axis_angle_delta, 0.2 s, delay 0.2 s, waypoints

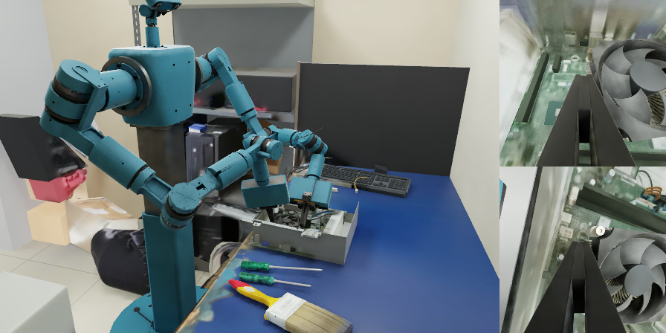R 422 -19 60, 11 30 -95, 96 23 19, 0. L 526 -11 57, -2 -79 -62, -100 0 3, 0. Camera 753 -1146 671, -32 88 -34, 94 34 0

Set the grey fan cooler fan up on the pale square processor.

right position: -0.6 -0.2 -0.2; rotation: 0.55 0.04 0.84 0.1
left position: 0.4 -0.1 -0.2; rotation: 0.20 0.98 0.10 0.3
